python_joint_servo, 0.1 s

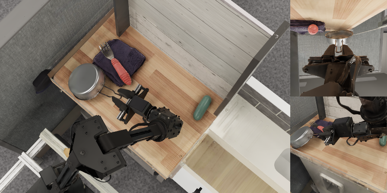R joints -19 23 31 57 91 -150, 251 51 70, -15 93 -34, -99 -16 0, 14. Camera 100 -168 1037, 19 17 -97, 66 -75 0
arm.servo_j([-0.328, 0.399, 0.544, 0.987, 1.587, -2.618])
arm.gripper.move(0.014)

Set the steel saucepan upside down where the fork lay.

arm.servo_j([-0.331, 0.420, 0.544, 0.906, 1.438, -2.630])
arm.gripper.move(0.000)
